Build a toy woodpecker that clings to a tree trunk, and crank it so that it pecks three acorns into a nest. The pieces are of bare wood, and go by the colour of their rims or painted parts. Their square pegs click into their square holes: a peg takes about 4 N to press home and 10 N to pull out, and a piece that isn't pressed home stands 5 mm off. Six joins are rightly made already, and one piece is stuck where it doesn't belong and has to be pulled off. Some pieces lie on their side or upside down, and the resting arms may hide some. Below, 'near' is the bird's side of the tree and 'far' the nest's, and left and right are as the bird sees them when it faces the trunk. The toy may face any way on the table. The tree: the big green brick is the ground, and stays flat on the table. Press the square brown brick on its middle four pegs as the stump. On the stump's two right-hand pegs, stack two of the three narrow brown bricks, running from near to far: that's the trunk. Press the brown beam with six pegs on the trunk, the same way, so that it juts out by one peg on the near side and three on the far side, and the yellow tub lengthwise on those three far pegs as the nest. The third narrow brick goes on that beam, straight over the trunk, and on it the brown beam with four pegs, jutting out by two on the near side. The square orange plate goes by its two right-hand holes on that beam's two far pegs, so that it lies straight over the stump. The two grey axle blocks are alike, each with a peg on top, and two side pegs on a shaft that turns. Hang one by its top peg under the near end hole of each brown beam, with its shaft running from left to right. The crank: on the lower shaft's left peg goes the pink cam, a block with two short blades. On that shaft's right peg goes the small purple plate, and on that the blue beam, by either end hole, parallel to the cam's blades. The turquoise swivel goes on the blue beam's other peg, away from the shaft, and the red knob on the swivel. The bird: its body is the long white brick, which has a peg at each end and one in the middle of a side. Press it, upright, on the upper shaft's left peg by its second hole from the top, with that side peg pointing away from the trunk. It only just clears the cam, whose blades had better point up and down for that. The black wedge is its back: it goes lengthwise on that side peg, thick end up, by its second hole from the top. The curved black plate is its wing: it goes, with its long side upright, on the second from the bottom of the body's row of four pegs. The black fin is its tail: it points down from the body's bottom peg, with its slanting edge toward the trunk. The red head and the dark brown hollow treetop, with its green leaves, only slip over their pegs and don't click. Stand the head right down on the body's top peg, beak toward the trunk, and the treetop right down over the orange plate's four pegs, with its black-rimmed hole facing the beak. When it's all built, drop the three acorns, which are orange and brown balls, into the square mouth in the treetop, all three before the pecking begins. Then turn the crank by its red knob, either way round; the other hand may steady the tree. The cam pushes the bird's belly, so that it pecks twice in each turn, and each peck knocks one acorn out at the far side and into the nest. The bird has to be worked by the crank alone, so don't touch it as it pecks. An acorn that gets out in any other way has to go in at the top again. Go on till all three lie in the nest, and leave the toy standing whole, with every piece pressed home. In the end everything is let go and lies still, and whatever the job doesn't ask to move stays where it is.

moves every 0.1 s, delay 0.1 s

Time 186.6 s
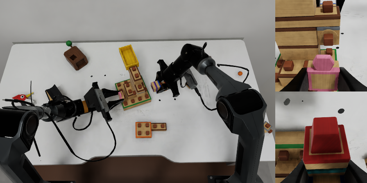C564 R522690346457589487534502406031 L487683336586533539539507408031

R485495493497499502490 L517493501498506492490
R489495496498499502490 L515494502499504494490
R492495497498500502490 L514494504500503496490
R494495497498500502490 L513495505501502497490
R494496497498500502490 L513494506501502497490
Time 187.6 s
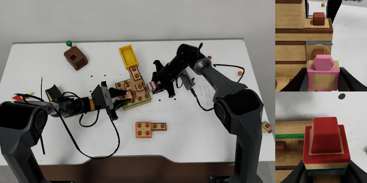C564 R518689345456589485534501406031 L494683336591528532533499406031

L504494505
L504494505
L503495504
L502497502
L501498501
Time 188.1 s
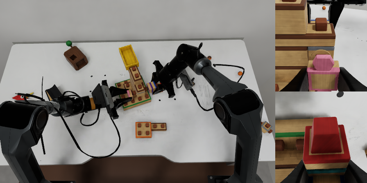C564 R518689345456588484535500406031 L494682337591526532533500406031

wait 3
R500500499499500501490
R499499498 L500500501
R498499498 L501500501
R498500498 L502500501
hold
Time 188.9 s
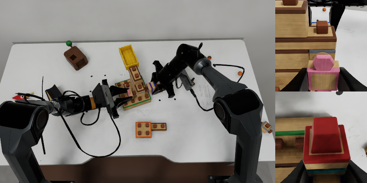C564 R518689344455588483534500406031 L495681337591525532533501406031

hold
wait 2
L499501501500499501490
L497501501
L498501501
L500501501
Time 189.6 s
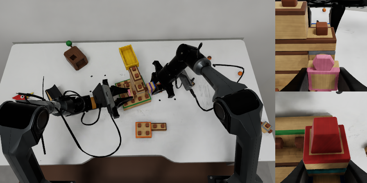C564 R517689344455588483535500406031 L495681337591525532533501406031

hold
hold
hold
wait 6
R498499500500500501490 L501499500500499500490
R497499500 L502500500
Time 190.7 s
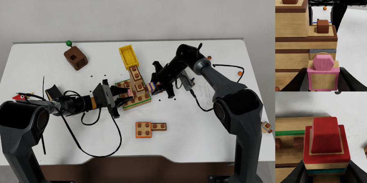C564 R517689344455588483534499406031 L495682337591526533534501406031

R496499499 L503500501
R495499499 L503499501
R494500499 L505499500
R493500498 L506499500
R495500498 L506499500
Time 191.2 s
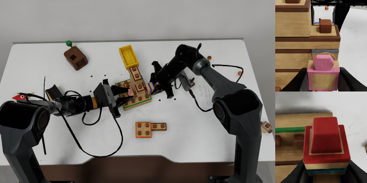C564 R516689344454587483534500406031 L496682338590527534535501406031

R497500499 L505499500
R497500499 L505498500
R497500499 L505498499
R497500499 L505498499
R497500499 L505498499
R497500499 L505498499
R497500499 L505498499
R497500499 L505498499
R498500499 L504498499
R498500500 L504498499
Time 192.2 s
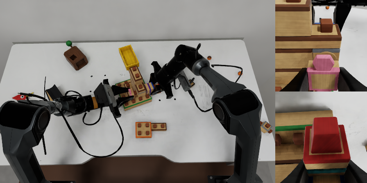C564 R516689343455587483534499406031 L496682338590527534535501406031

L504498499
L504498499
L501499499
L498499499500500500490
L497500499
L497499497500499500490
L497498495501499499490
L498498495
L500498496
L500498497
L500498496
